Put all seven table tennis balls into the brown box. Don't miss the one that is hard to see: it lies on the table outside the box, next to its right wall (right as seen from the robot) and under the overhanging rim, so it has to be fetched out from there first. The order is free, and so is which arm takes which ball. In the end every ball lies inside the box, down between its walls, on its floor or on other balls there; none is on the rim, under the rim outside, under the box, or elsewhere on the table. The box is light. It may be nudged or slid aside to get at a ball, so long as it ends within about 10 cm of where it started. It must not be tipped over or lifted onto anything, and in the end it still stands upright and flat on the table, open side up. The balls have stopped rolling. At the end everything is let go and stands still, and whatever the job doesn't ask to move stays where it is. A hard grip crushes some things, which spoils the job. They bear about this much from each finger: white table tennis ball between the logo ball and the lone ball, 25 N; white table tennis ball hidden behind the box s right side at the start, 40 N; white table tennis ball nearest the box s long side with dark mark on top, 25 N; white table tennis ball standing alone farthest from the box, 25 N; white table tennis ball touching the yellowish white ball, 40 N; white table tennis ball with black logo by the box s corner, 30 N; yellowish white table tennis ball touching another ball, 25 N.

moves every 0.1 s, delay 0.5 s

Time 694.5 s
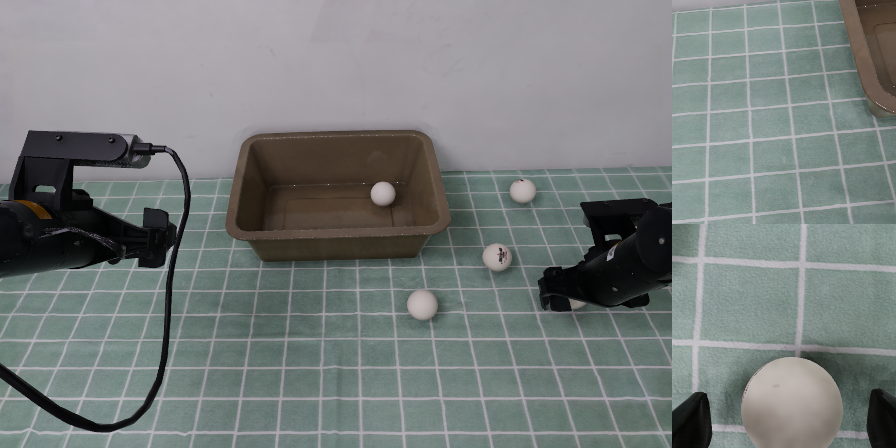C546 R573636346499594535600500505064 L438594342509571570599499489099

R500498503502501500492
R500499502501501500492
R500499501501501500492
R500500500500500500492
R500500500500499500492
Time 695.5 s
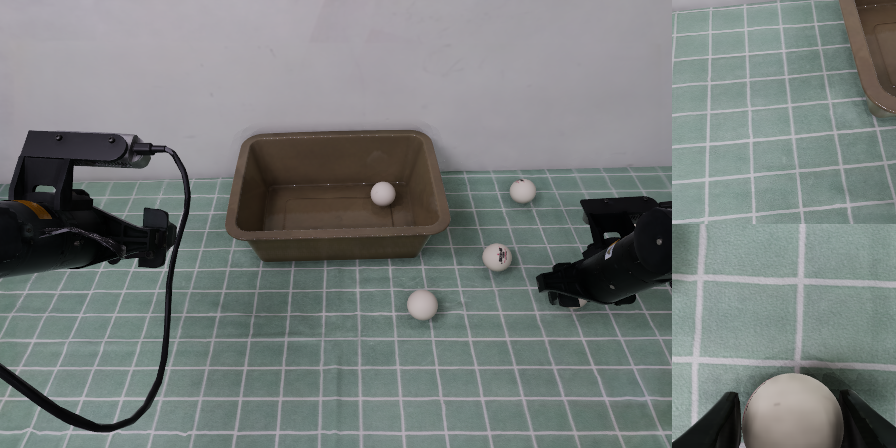C546 R573636348499593538600500504039 L438594342509571570599499489099

R499486499
R492467502501499501500
R486451504501498501500
R470443512503496501500
R458444517504494502500
R447454524506492503500
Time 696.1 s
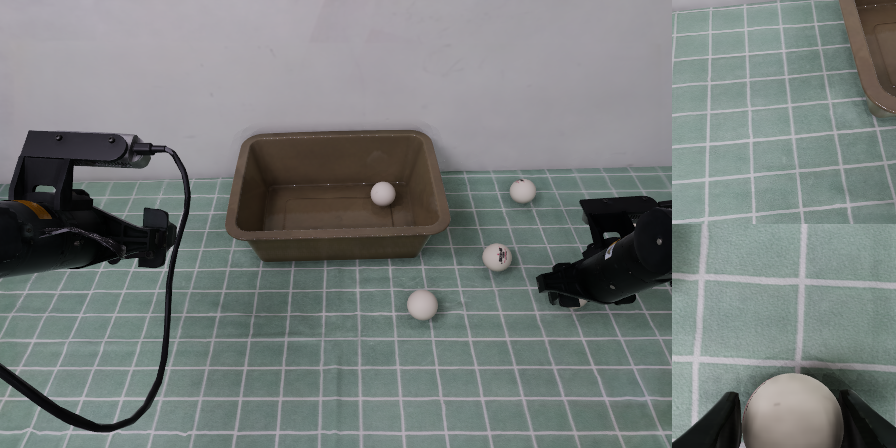C546 R573635348498592538600500505038 L438594342509571570599499489099

R442464528507491502500
R438475531508489502500
R436485533509489502500
R436494535509488502500
R435497538511487503500
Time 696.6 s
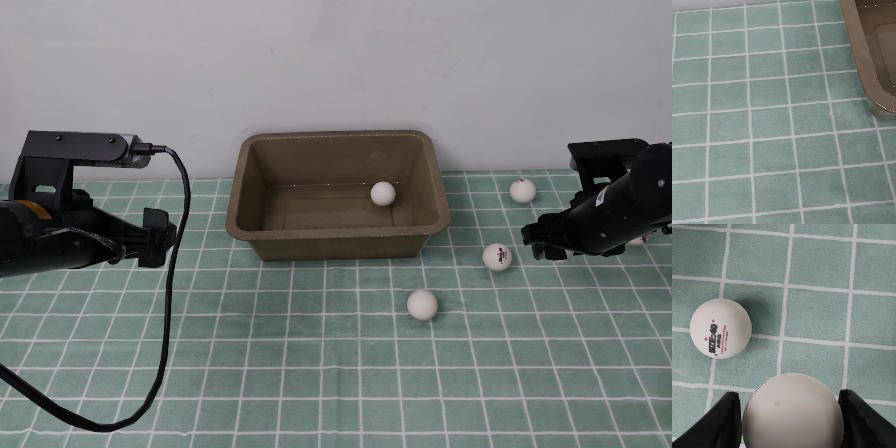C546 R562616355494590544599501511038 L438594342509571570599499489099

R434501540513487503500
R434503541513487503500
R433509540512488503500
R434513540512488503500
R439518537510490503500
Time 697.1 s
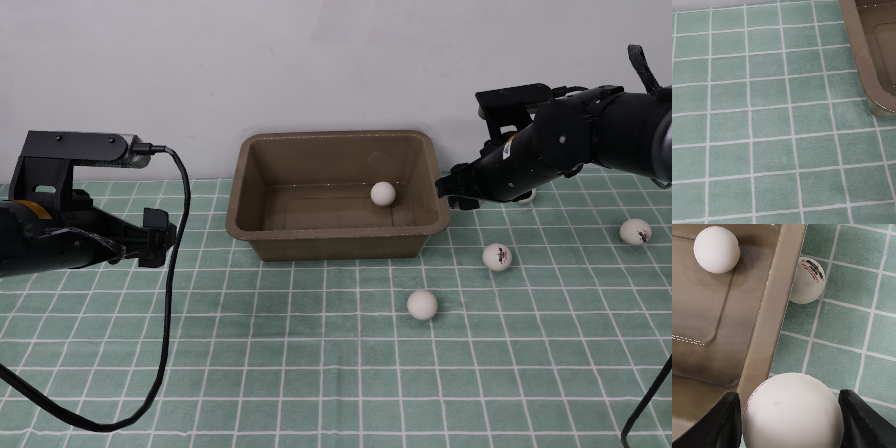C546 R532607371481582554596503529038 L438594342509571570599499489099

R443522534509491503500
R454526528507494502500
R462528524505495502500
R474526517503497501500
R483523512502498500500
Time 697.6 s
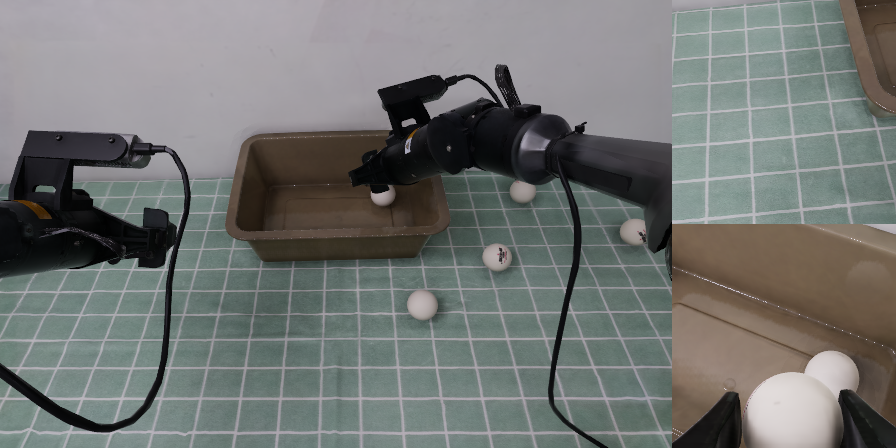C546 R507613387469572562590501544038 L438594342509571570599499489099

R491515506
R495509502
R498503501501500500514
R498499501501500501513
R498497502502500501507
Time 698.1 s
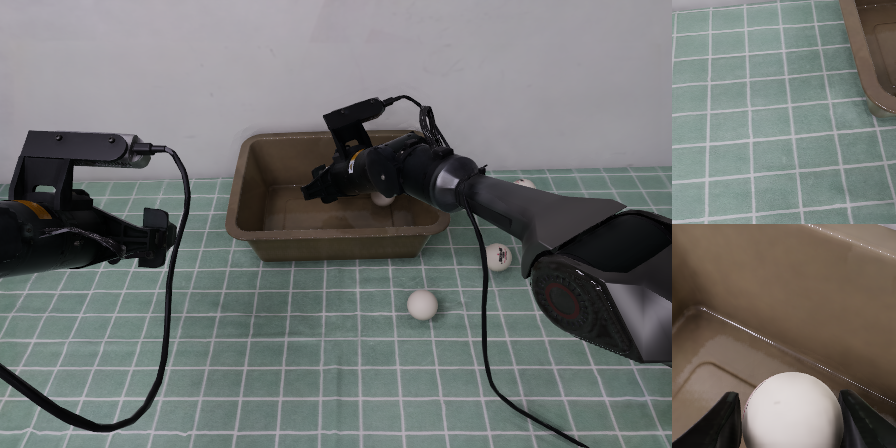C546 R491626398462567564586500551038 L438594342509571570599499489099

R498496501
R499497501
R499498500
R499498500
hold
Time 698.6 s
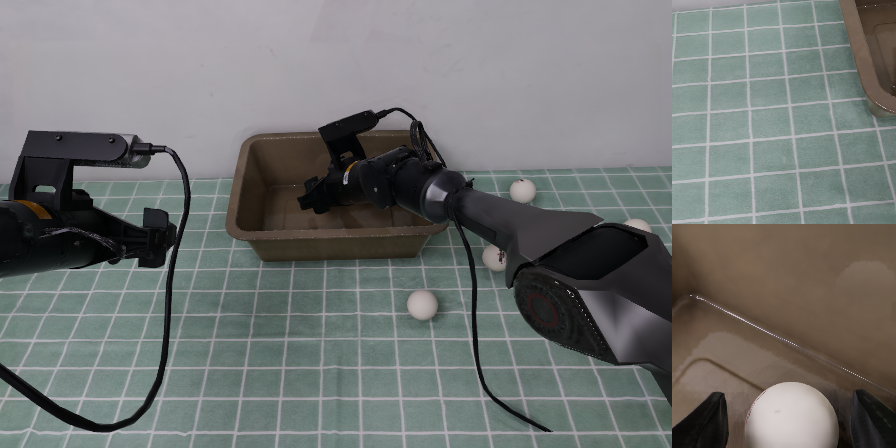C546 R489631398462567564586500551050 L438594342509571570599499489099

hold
hold
hold
R502493497
R503487495
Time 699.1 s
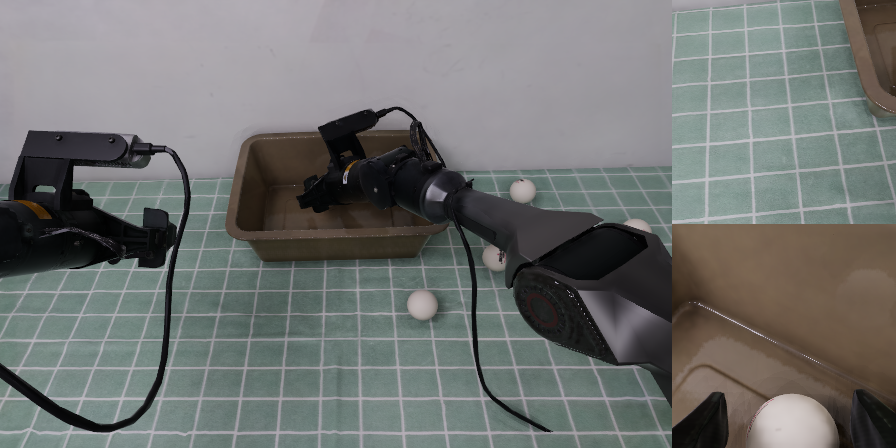C546 R489630399462566564586500551050 L438594342509571570599499489099

R510473484498500499500
R515460475498500499500
R523455461495501497500
R529456451493502496500
R535466442490503495500
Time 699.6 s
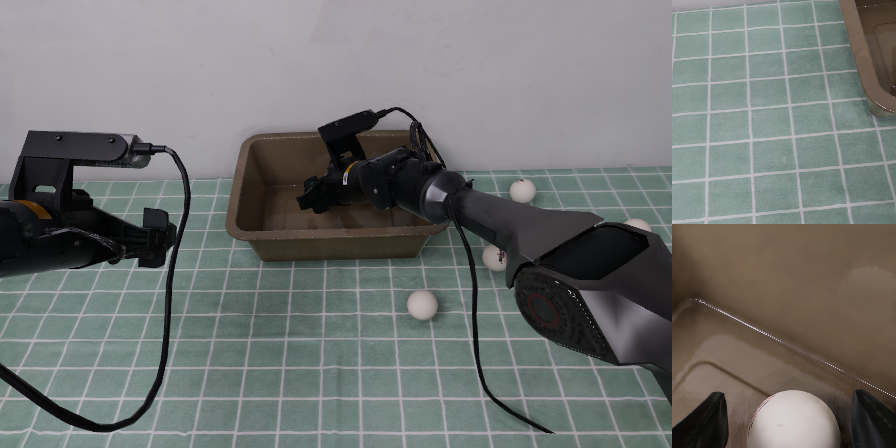C546 R489630398462567564586500551050 L438594342509571570599499489099

R538475437488504493500
R540484434486504492508
R541490433485505492508
R542498432485504492509
R543504432486504492506
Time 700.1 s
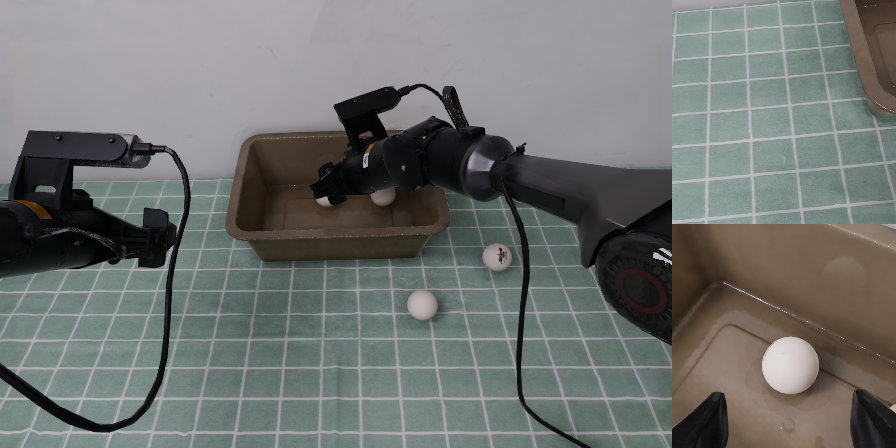C546 R497614384465571561586500550050 L438594342509571570599499489099

R540516437488504493505
R536526443489503494500
R526535460492502496500
R516539475495501497500
R507530490
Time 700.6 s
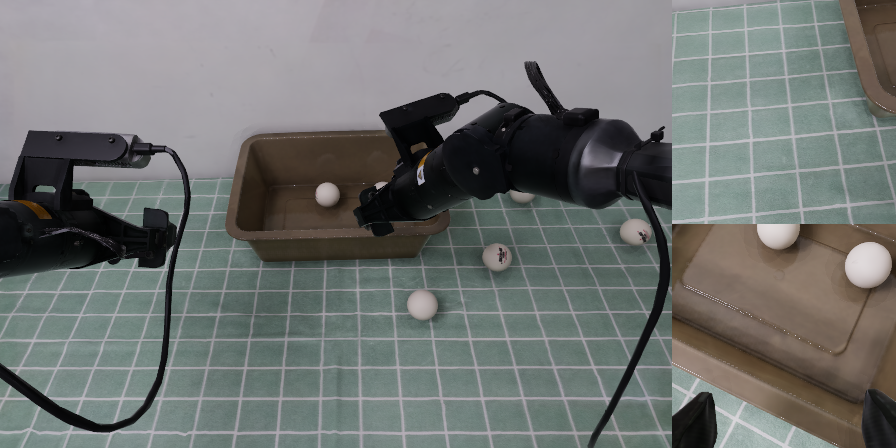C546 R513606358474583550589500545061 L438594342509571570599499489099

R502522498
R500514500
R500509500
R501506499
R502505498
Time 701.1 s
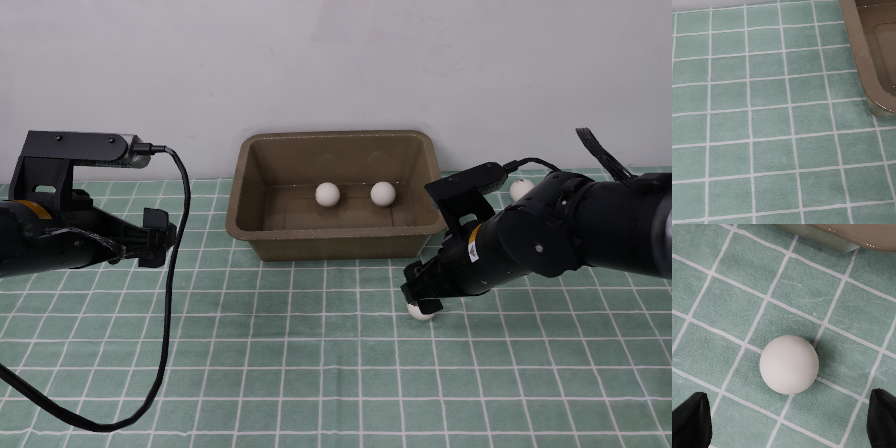C546 R525617339481590540591500542065 L438594342509571570599499489099

R502505498
R502505498
R502505499
R501503499
R501502499
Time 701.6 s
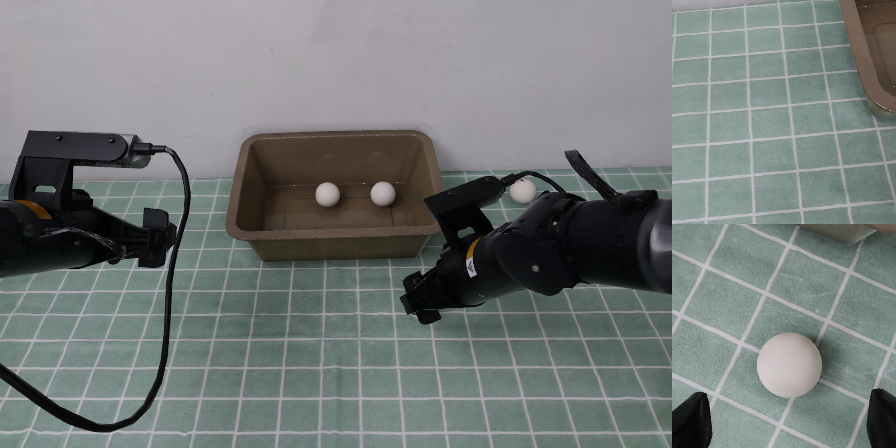C546 R524621339481589541591500542065 L438594342509571570599499489099

hold
hold
R499506502
R498511505
R496518509
R494522513
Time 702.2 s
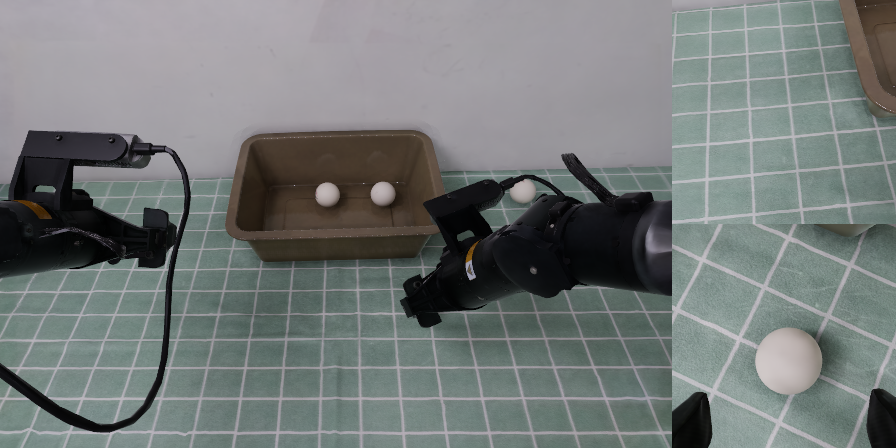C546 R525622339482590540591500542065 L438594342509571570599499489099

R493521514
R492517515502501502500
R493511515503501502500
R494507514503501502500
R495503512503501502495
R496500510502501502495
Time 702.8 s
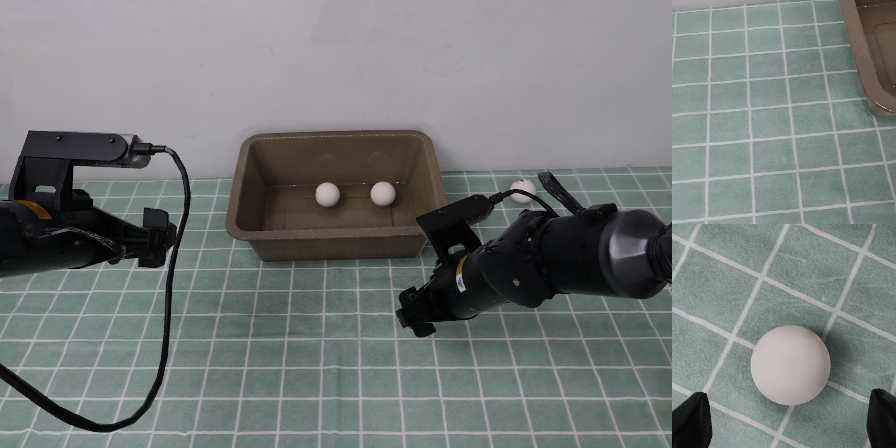C546 R524630339483591538590499543065 L438594342509571570599499489099

R497498509502501502492
R498496508502501502492
R498495507502501502492
R498495506502501501492
R498495506502501501492
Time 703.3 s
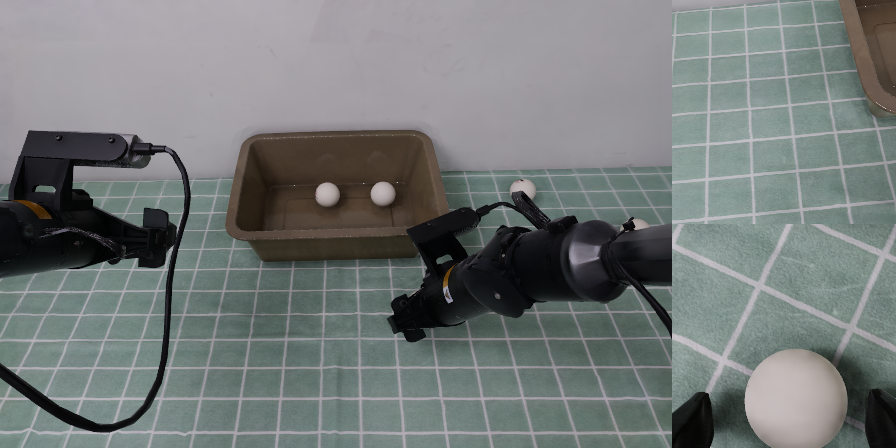C546 R522636342483591539590499543062 L438594342509571570599499489099

R498495506501501501492
R498496505501500501492
R499498503500500501492
R500500500500500501492
R500500500500500500492
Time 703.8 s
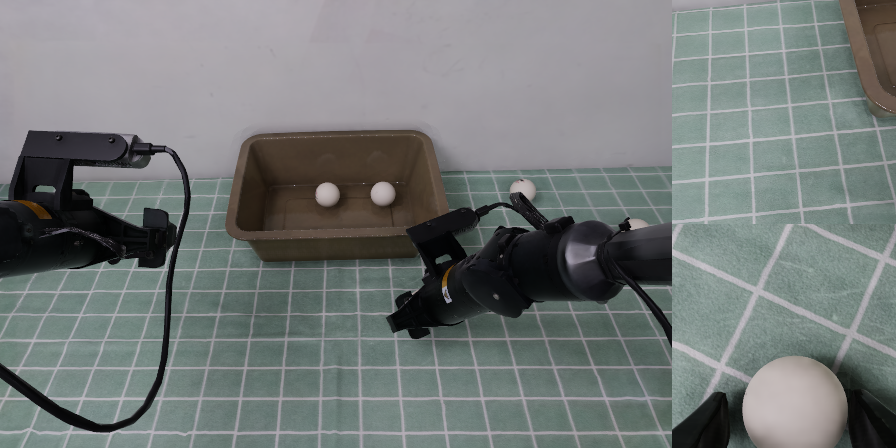C546 R522636343483590539591499542046 L438594342509571570599499489099

R500500500500500500495
R500500500500500500495
R500493500500500500506
R501485499
R500464501501501499500
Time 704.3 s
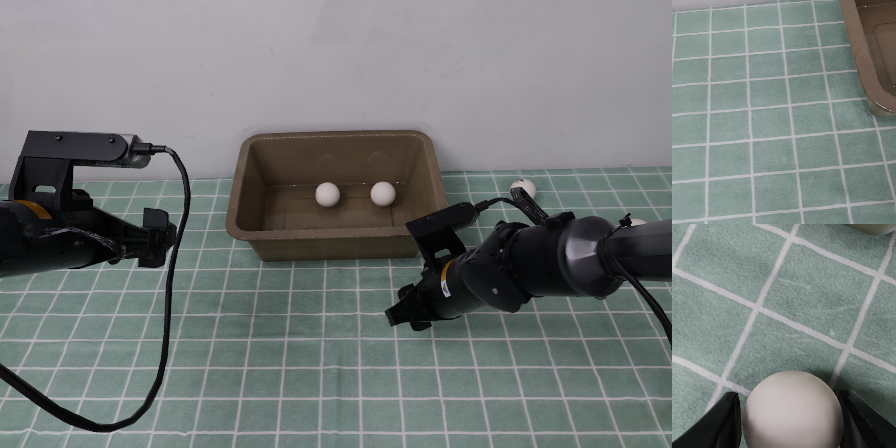C546 R522635344482590540591500542039 L438594342509571570599499489099

R500445503501503499500
R496431512501505498500
R493426519502506497500
R488438531502507496500
R486451540501508495500
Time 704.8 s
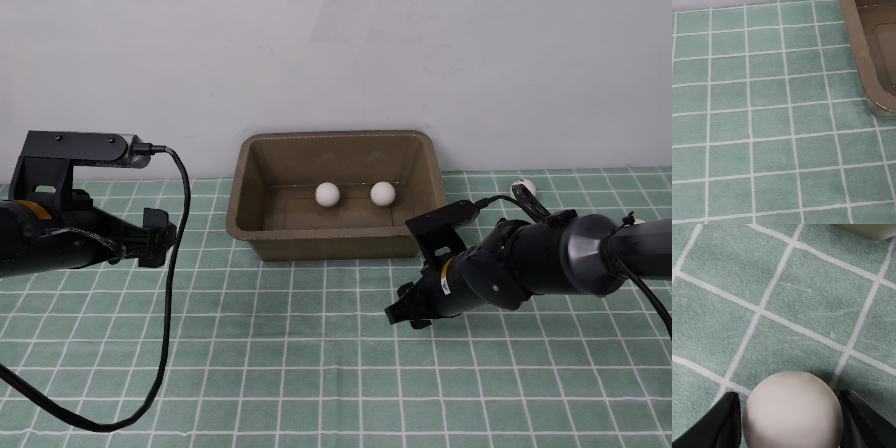C546 R522633344482590540591500542039 L438594342509571570599499489099

R485478550501509495500
R485501554501510494500
R487526552501510494500
R489541549501509494500
R493548537501507495500
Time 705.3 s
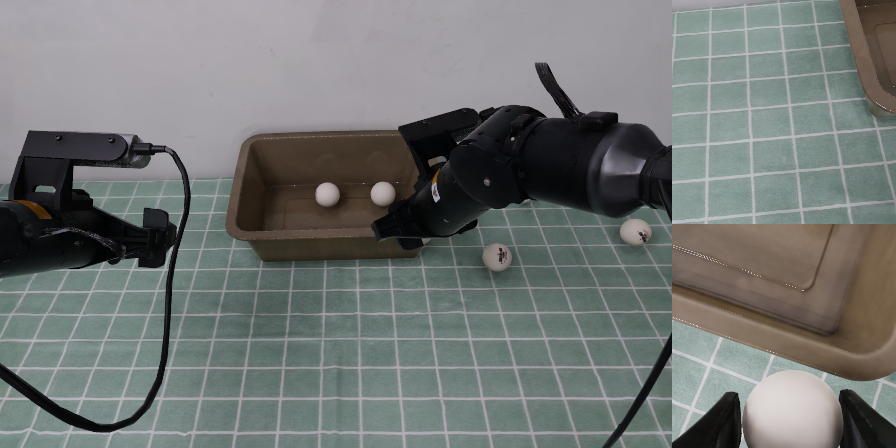C546 R518606356486587546594497535039 L438594342509571570599499489099

R496548528500506496500
R500539519500504497500
R501531515501503498500
R502518510
R501508508
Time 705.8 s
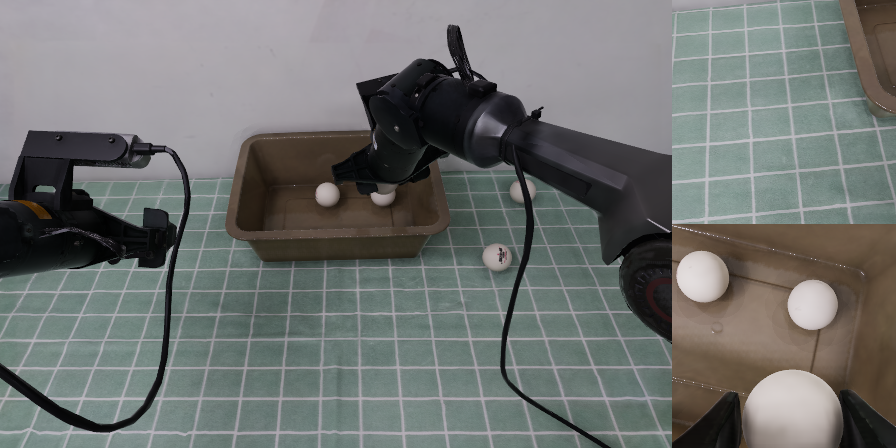C546 R510611378496587550597490523039 L438594342509571570599499489099

R500501506503501501514
R500498505503501501513
R501498504502501500507
R502499502
R502499501
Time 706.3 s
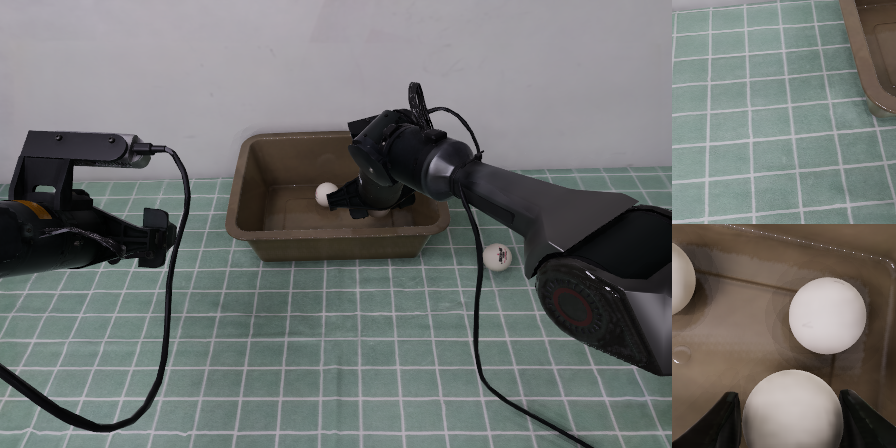C546 R510628384502587548597487520039 L438594342509571570599499489099

R502498501
R502497501
R502497501
R501498501
hold
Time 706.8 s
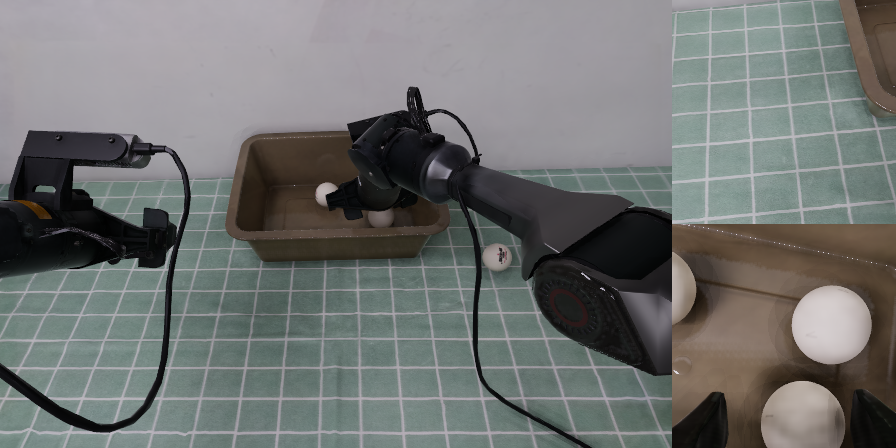C546 R509629385501587550597488519050 L438594342509571570599499489099

hold
hold
hold
R501493497
R501487496
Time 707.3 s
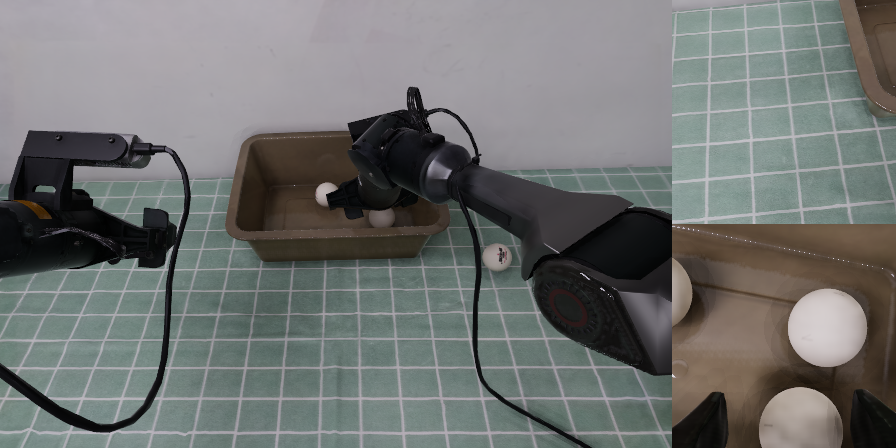C546 R509628386502586551597487519050 L438594342509571570599499489099

R504468490499499501500
R507450484
R518442474498498503500
R529443466497498503500
R544460461495498504506
R554475458495498504506
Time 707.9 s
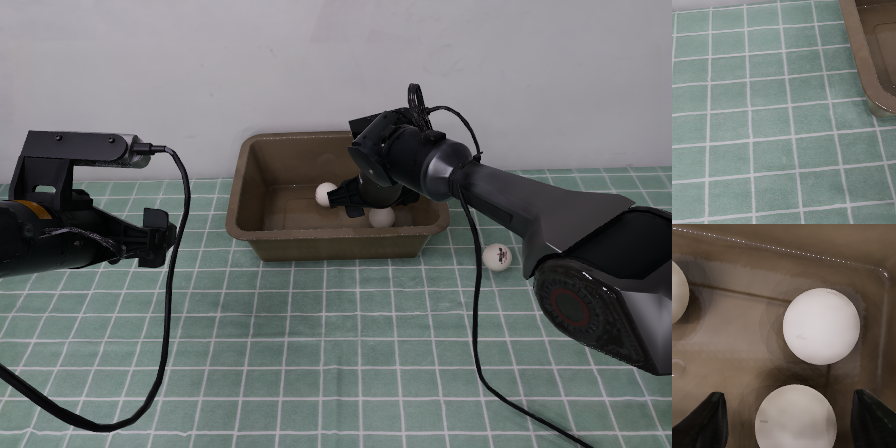C546 R510626385503586550597487518050 L438594342509571570599499489099

R560497459495497505508
R560511462497497506506
R556526469498497505507
R552536474499497505505
R538540483500497504500
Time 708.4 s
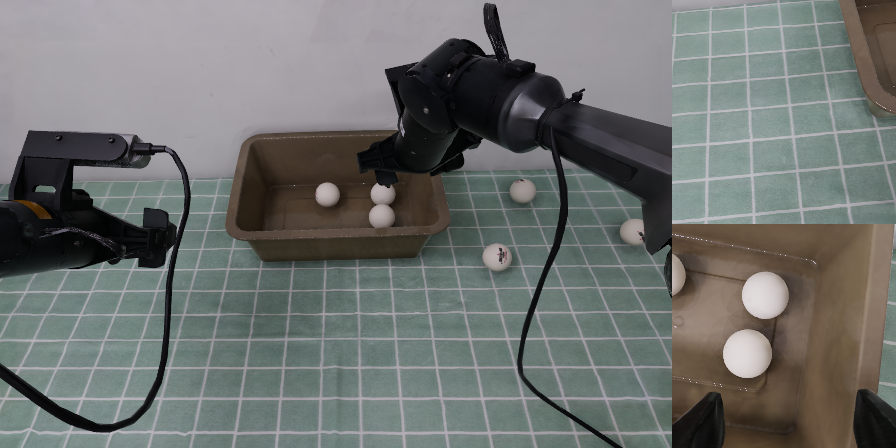C546 R522604374499588548598491519054 L438594342509571570599499489099

R527541490501497503500
R512530498502498503500
R503522501502498502500
R499514502
R499509501
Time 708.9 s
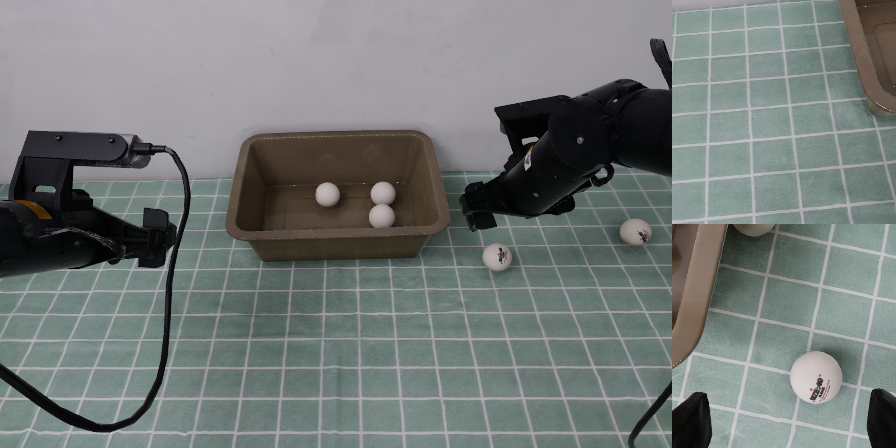C546 R548611359494591542598497521065 L438594342509571570599499489099

R499506500
R499505499
R499505499
R499505499
R499504499
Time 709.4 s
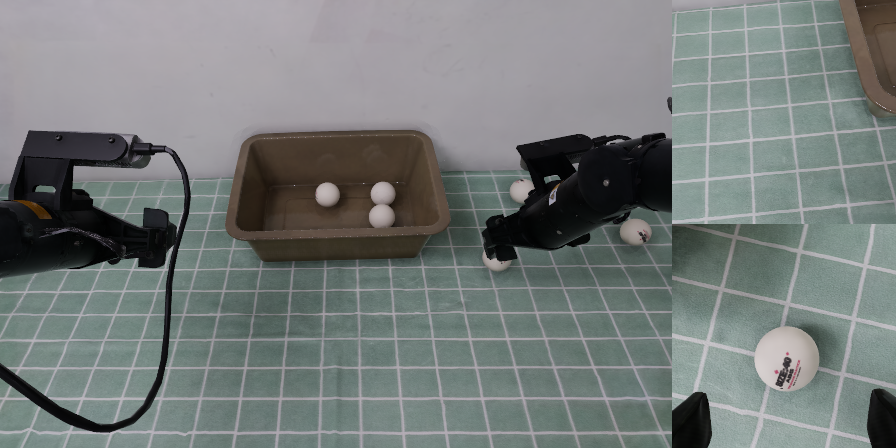C546 R553620358491590543597499523065 L438594342509571570599499489099

R499503499
hold
hold
hold
hold
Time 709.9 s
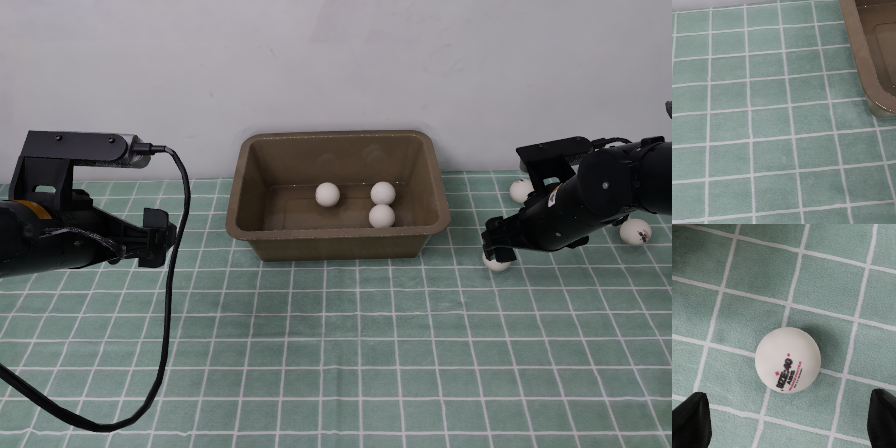C546 R553621358491590543597499523065 L438594342509571570599499489099

R499505503
R499511506
R498518510
R497521514
R497520516
R497516516
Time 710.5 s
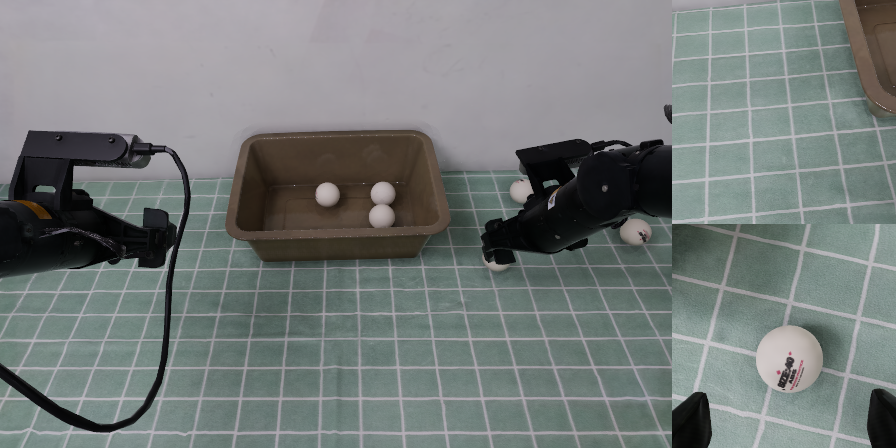C546 R553622358490590543597499523065 L438594342509571570599499489099

R497512515
R497508513
R498504511502501501495
R498501509502501501495
R499498507502501501492
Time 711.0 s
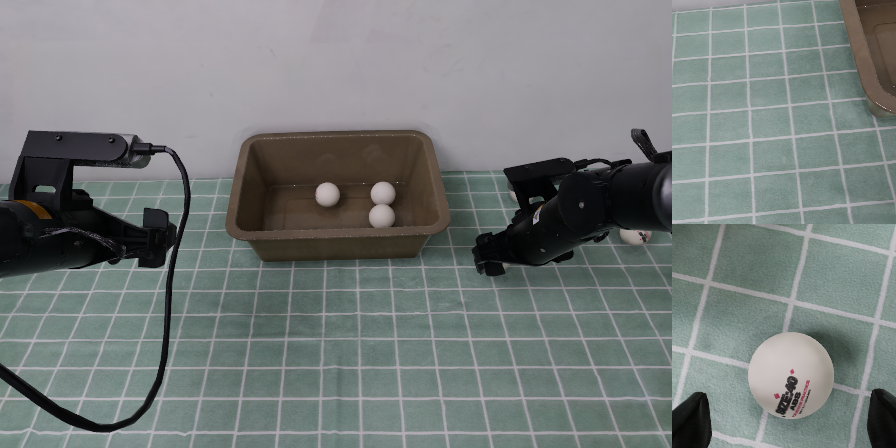C546 R552633361491591541597499523065 L438594342509571570599499489099

R499496506502501501492
R499495506502501501492
R499495505502501500492
R499496505502501500492
R499496504501501500492
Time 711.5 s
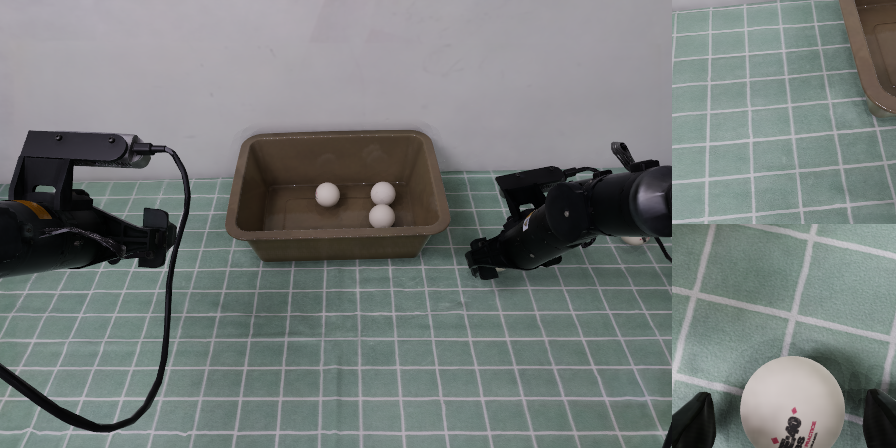C546 R552637363491591541597499523060 L438594342509571570599499489099

R499497503501499500492
R499499501500499500492
R499500500500499500492
R500500500500500500492
R500500499500500500495
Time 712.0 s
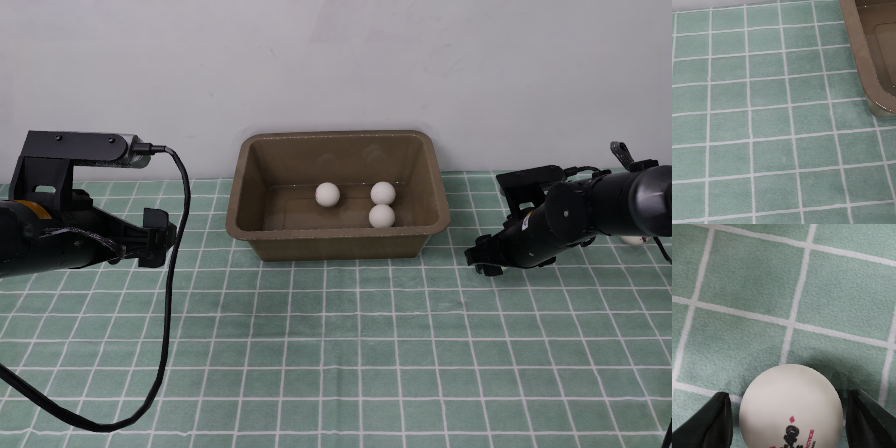C546 R552636364491590543598500522043 L438594342509571570599499489099

R500492498500500500495
R500484497500500500506
R497462495500500501500
R494442493500499501500
R481429496501498503500
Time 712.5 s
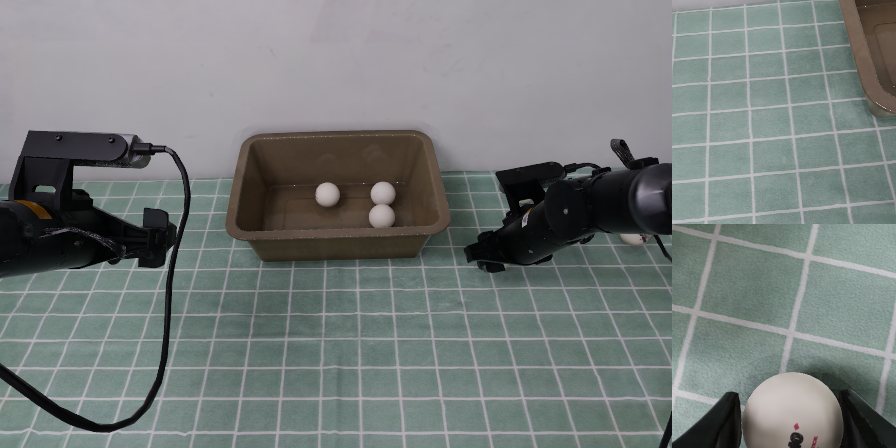C546 R552635364490590543597500523038 L438594342509571570599499489099

R469426498501497504500
R451439504501496505500
R440453509501496506500
R430477516501497507500
R426497520501497506500
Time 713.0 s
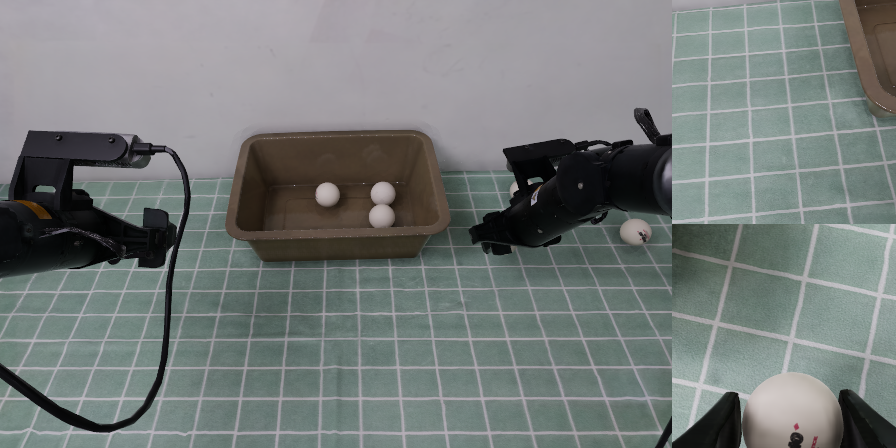C546 R550620364489589545597500523039 L438594342509571570599499489099

R427517523500497506500
R430528525501497505500
R437537526501497505500
R441541527502497504500
R452541525503498504500
